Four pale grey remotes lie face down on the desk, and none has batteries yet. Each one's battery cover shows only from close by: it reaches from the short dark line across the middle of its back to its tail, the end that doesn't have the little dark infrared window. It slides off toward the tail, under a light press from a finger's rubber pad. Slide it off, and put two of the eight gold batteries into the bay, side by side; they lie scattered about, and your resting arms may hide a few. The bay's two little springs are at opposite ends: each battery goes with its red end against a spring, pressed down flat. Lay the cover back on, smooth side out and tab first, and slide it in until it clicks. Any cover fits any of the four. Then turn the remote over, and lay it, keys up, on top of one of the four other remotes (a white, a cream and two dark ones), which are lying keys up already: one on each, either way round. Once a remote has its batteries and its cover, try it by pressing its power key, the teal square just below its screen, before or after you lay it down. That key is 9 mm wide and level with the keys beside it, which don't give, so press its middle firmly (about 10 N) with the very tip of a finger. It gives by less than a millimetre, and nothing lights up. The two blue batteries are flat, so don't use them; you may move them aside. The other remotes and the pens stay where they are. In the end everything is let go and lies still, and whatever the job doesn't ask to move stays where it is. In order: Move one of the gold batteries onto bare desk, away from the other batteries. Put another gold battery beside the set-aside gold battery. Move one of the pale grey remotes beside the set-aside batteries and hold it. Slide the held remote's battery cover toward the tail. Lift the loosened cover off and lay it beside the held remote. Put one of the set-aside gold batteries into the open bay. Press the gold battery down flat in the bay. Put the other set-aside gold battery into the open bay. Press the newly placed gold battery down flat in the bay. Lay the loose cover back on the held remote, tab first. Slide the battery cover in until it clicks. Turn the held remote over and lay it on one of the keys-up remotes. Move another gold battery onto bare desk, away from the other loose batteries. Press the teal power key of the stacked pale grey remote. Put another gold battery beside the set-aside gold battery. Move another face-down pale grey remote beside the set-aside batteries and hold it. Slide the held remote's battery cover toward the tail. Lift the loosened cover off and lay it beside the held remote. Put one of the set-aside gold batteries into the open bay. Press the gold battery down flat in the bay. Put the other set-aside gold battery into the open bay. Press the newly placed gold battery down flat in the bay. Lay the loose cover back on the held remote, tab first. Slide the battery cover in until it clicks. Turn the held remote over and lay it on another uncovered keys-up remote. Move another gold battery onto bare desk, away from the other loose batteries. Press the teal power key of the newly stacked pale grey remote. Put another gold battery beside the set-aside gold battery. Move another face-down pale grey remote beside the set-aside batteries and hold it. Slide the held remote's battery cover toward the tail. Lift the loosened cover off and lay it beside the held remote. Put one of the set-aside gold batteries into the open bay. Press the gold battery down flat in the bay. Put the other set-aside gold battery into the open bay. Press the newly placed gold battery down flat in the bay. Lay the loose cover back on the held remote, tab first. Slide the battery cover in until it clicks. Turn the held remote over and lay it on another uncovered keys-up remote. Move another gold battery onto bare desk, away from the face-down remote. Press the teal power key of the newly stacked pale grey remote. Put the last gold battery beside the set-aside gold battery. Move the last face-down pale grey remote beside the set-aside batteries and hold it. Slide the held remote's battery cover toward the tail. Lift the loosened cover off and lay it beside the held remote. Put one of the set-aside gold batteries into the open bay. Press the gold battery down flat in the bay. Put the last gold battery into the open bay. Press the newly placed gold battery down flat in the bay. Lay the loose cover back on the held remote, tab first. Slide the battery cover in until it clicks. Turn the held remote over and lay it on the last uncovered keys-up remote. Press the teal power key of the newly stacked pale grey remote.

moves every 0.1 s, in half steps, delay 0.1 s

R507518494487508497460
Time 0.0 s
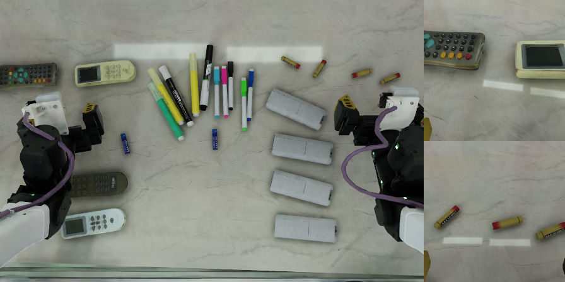C579 R576693312498543590600503501093 L424700308483553583598504518094

R513534486476514496460
R521540484461526494460
R522532490455536493474
R519510501455542493484
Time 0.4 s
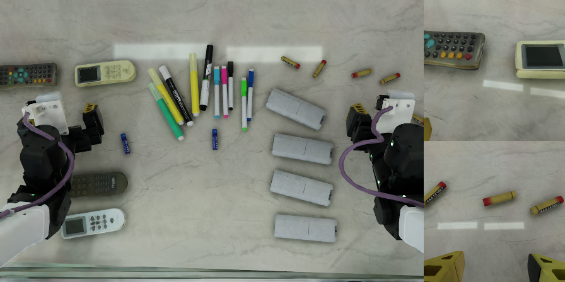C579 R577699309502553585600501497044 L424700308483553583598504518094

R518502499453546496500
R515504496451548500500
R514510490448550505500
R513520486444552508500
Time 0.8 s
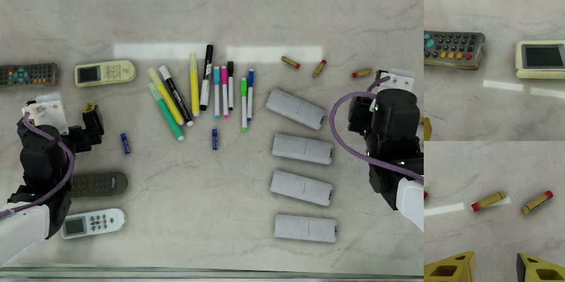C579 R577697314518569570597498478028 L424700308483553583598504518094

R512520482445554510500
R512516484447556512500
R512510484447558512500
R509508485451558517500
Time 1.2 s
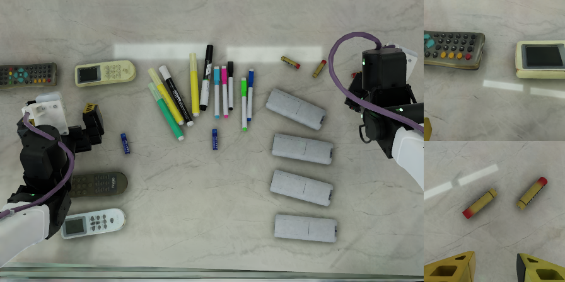C579 R578697318526584548590498456028 L424700308483553583598504518094

R509508485451558519500
R506512482451558525500
R503514481452558529500
R501514481453558535500
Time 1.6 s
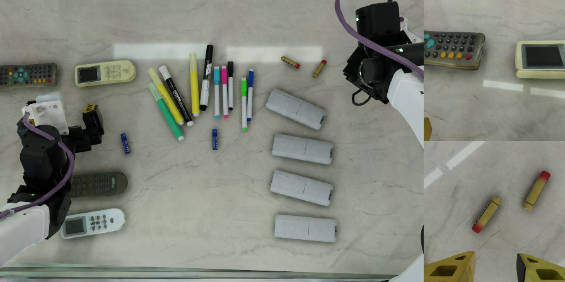C579 R577696325525593527576498436028 L424700308483553583598504518094

R496512478454556537500
R496512485458554538500
R497512488462552537500
R500518494469546531500
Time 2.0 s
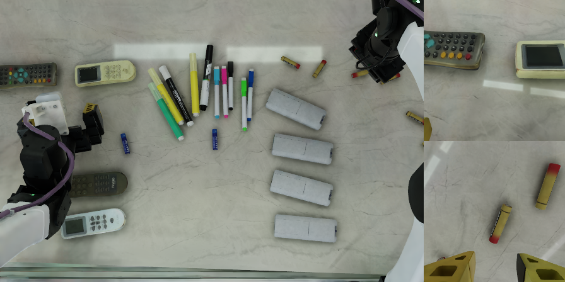C579 R577697330514598512560501420028 L424700308483553583598504518094

R504522499475540525500
R500526485480530518500
R498526476481520513500
R496522468482514509500
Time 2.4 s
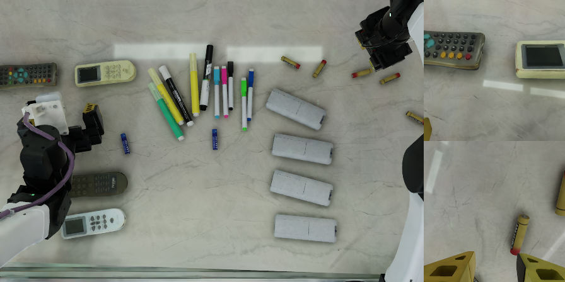C579 R578699336503600506544504410028 L424700308483553583598504518094

R496524470483510506500
R500522469483506505500
R503522470482506503500
R503522470482506503500
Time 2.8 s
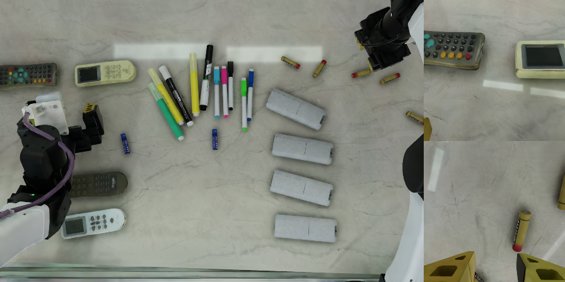C579 R577699336500600506540505409028 L424700308483553583598504518094

R503522470482506503500
R503520470482504503500
R503518470484504502500
R504514474486504502500
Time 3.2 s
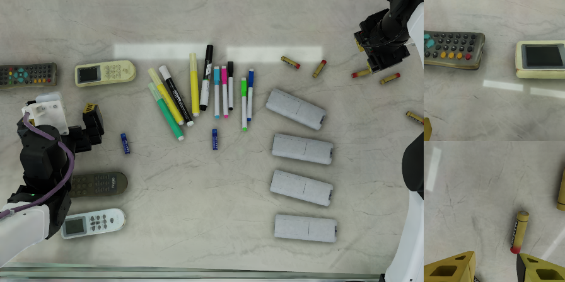C579 R578700336500600504540504408028 L424700308483553583598504518094

R501506481490504501500
R500502485494502500500
R500500492
hold
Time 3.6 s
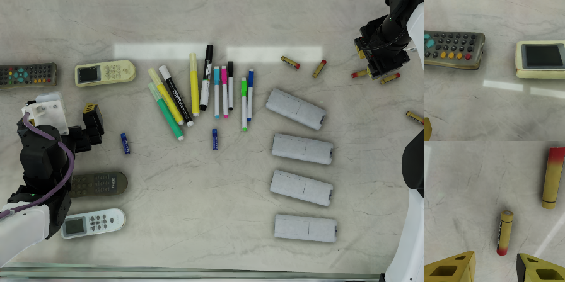C579 R578702332500600498538498407028 L424700308483553583598504518094

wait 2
R500502500500502500500
R499508498500506500500
R499516496502510499500
R498522494502512499500
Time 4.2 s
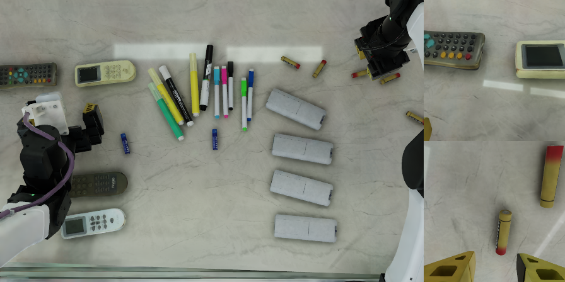C579 R578703332500600497536497407028 L424700308483553583598504518094

R500524500504510501500
R500516515511506501500
R499514519513504501500
R500516516512502499500
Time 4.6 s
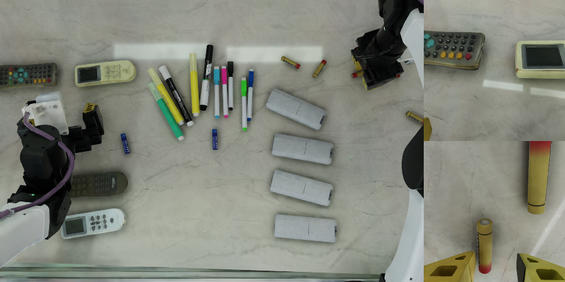C579 R578709328500600493532493406028 L424700308483553583598504518094

R501510518512502499500
R501502518512502499500
R501502518513500501500
R501500518510500499500
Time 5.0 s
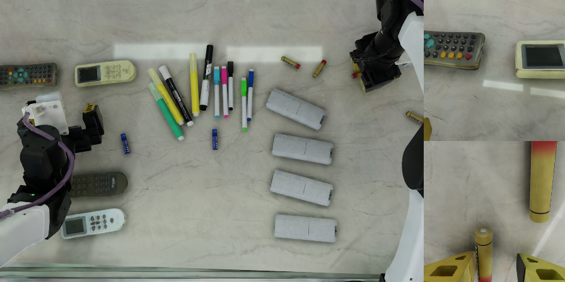C579 R578711328500600493531494405028 L424700308483553583598504518094

R501500518510500499500
R501500518510500499500
R501500518510500499500
R501500518510500499500
R501500518510500499500
R501500518510500499500
R501476510506500500500
R501448502504500499500
R500426506
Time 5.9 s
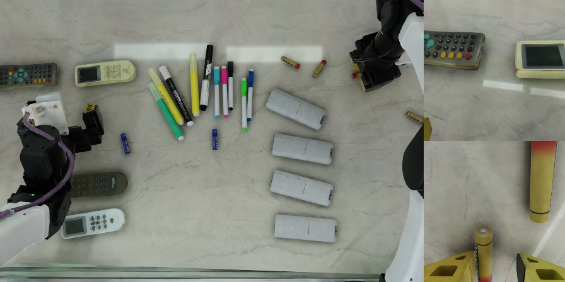C579 R578711328500600493531494405028 L424700308483553583598504518094

R500404508
R500418508506500500500
R500448500
R500488492500500500500
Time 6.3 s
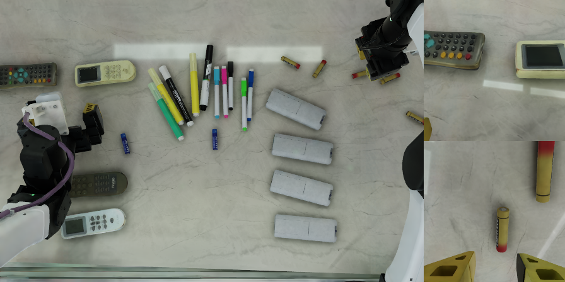C579 R578702331500600497531498405028 L424700308483553583598504518094

R501504498
R500504500
R502496506506500500500
R501486512508500500500
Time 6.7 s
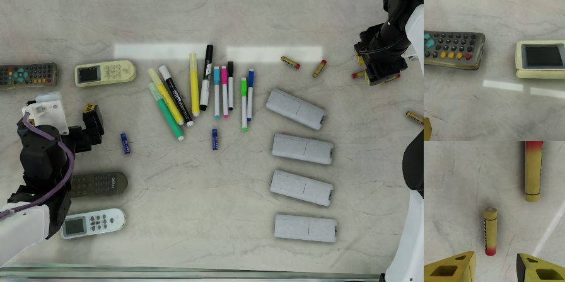C579 R578704329499600494531494405028 L424700308483553583598504518094

R501484510508500500500
R500484508508500500500
R500484508508500500500
R500482508506500500500
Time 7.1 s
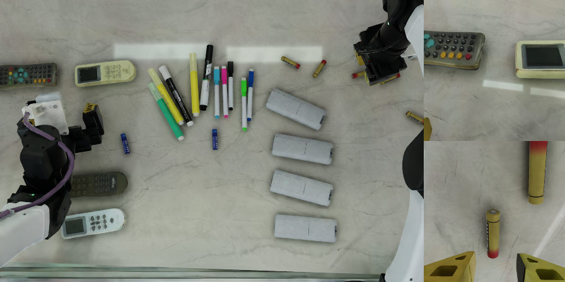C579 R578705330499600495531495405028 L424700308483553583598504518094

R500478508508500500500
R500478508506500500500
R502480506506500500500
R501488504
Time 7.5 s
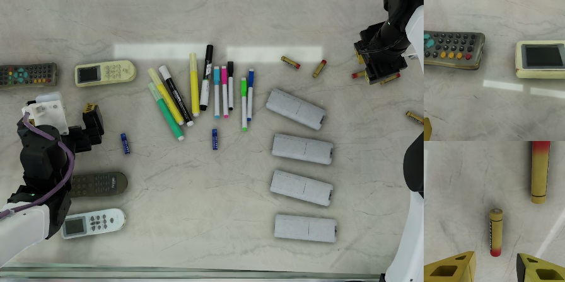C579 R578704330499600496531497405028 L424700308483553583598504518094

R501496502
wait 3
R501510502
R499516504502502499500
R499532504
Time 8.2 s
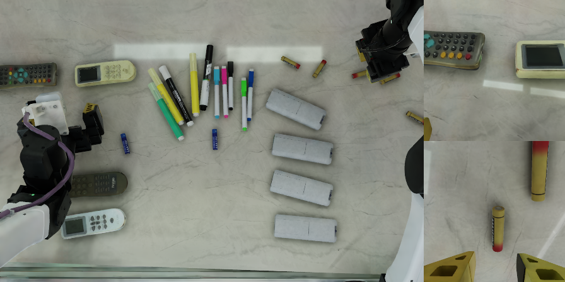C579 R578702331499600498531499405028 L424700308483553583598504518094

R500548500
R499550496498502499500
R499546496
R499536498
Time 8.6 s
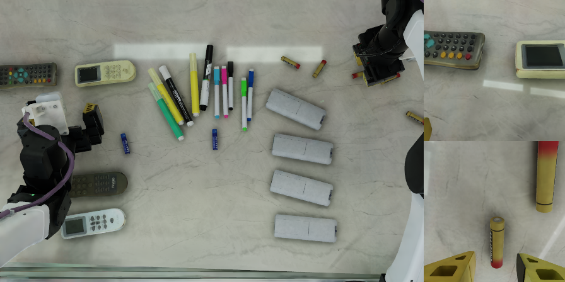C579 R578707331499600499530499405028 L424700308483553583598504518094

R499532496
R499520498
R499516498
R499516496
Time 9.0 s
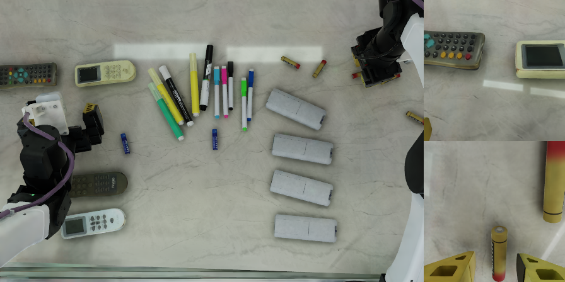C579 R578710331499600499530500405028 L424700308483553583598504518094

R498516494
R498516492
R498514492
R498512494
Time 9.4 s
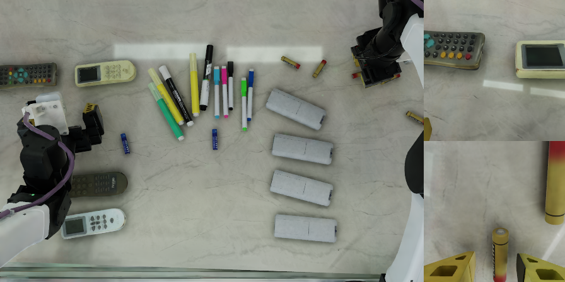C579 R578710331499600499530500405028 L424700308483553583598504518094

R499508498
R499508498
R499508498
R499508498
R499506498
R501506498
R501506498
R501506498
R501506498
R501506498
R501506498
R501506498
R501506498
R501506498
hold
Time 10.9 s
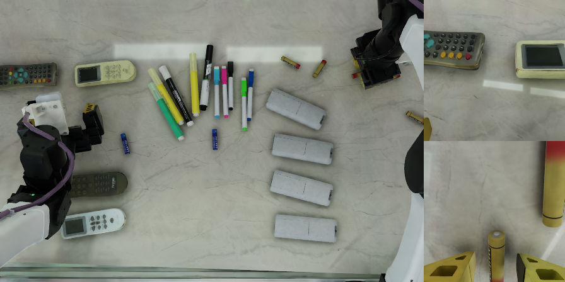C579 R578711330500600499530499405028 L424700308483553583598504518094

hold
hold
hold
R500500500498500501479
R500500500498500501479
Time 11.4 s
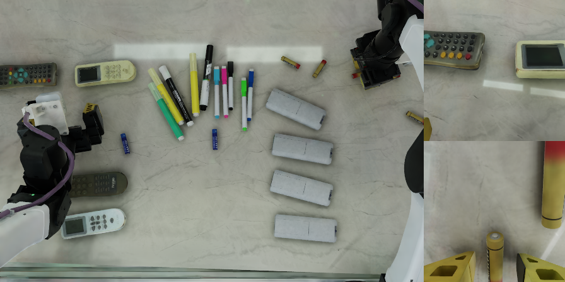C579 R578711330500600499530499405022 L424700308483553583598504518094

R499500498498500501491
hold
hold
hold
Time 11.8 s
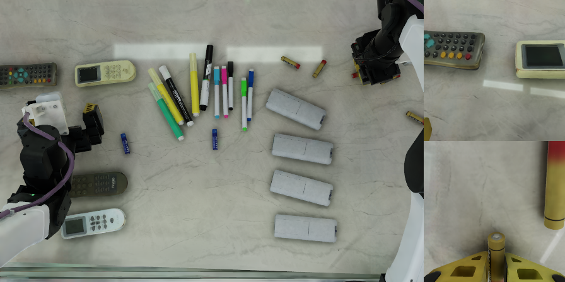C579 R578711330500600499530499404009 L424700308483553583598504518094

R498464501502500499500
R499428504506500500500
R487424483502496499500
R476426463498492501500
R447420446504480501500
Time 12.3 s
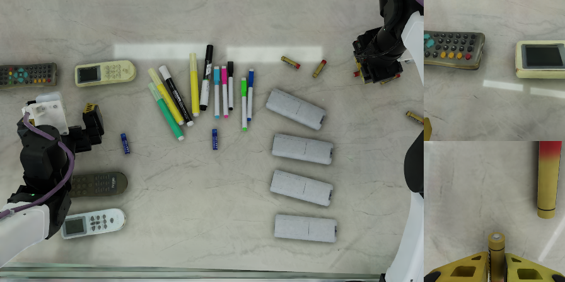C579 R578709329500600497530497405009 L424700308483553583598504518094

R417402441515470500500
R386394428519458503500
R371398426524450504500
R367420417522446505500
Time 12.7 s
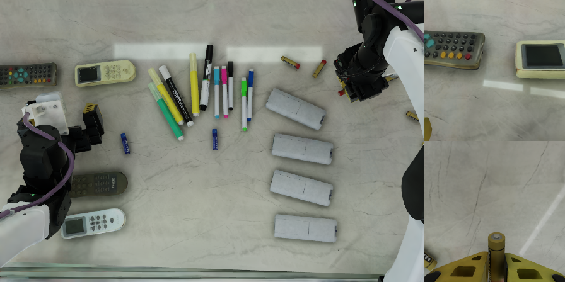C579 R565701316501600493543493410010 L424700308483553583598504518094

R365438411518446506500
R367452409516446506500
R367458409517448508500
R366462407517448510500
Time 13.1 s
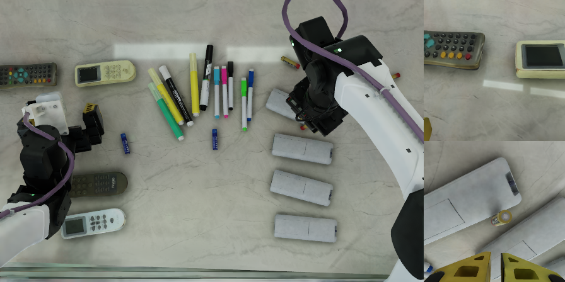C579 R543696299502600493567493426006 L424700308483553583598504518094

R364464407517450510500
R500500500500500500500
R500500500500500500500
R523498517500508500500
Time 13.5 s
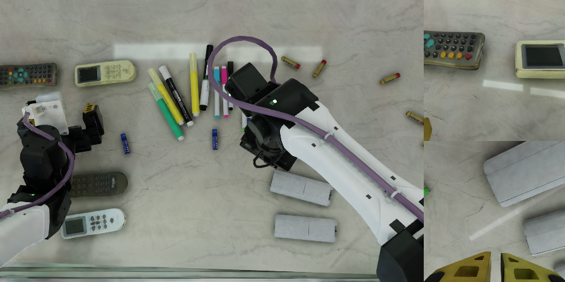C579 R528697286504600493581493442006 L424700308483553583598504518094

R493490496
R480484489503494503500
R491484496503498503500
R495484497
